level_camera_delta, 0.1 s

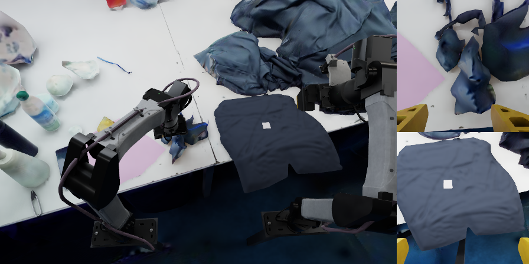R 343 541 400, -4 89 45, 100 2 5, 94. L -97 730 409, -6 97 23, 98 1 19, 54. Camera 849, 0 87 49, 100 0 0

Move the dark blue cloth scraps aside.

L509502510503497500499
